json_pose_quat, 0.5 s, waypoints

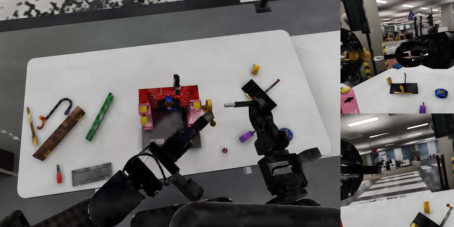R 380 -259 236, 99 -2 -13, -12 19 -97, 14. L 349 -87 282, 55 -80 -25, -3 28 -96, 14. Camera 141 58 925, 35 -7 -93, -19 -98 0
{"right": {"position": [0.380, -0.259, 0.236], "rotation": [0.504, -0.474, 0.583, -0.426], "gripper": 0.014}, "left": {"position": [0.349, -0.087, 0.282], "rotation": [0.221, -0.186, 0.768, -0.571], "gripper": 0.014}}

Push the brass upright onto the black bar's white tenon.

{"right": {"position": [0.381, -0.244, 0.241], "rotation": [0.553, -0.458, 0.561, -0.413], "gripper": 0.000}, "left": {"position": [0.350, -0.107, 0.279], "rotation": [0.223, -0.185, 0.765, -0.575], "gripper": 0.000}}
